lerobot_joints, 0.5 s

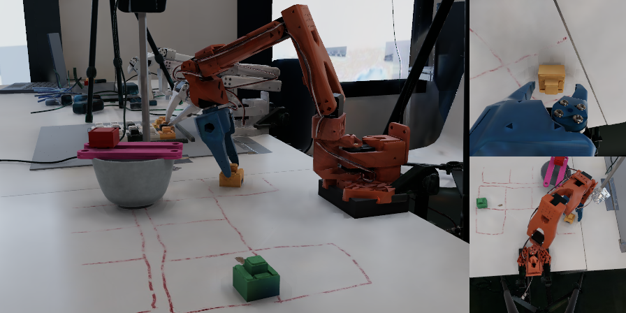R joints 42 24 1 83 -75, 127 -132 28, -24 17 -96, -49 -87 -3, 46. Camera 348 574 233, -30 -92 -25, -95 31 0
{"j1.pos": 41.6, "j2.pos": 24.5, "j3.pos": 0.6, "j4.pos": 83.3, "j5.pos": -74.7, "grip.pos": 40}

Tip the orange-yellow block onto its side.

{"j1.pos": 41.6, "j2.pos": 26.5, "j3.pos": 1.8, "j4.pos": 80.5, "j5.pos": -74.7, "grip.pos": 41}
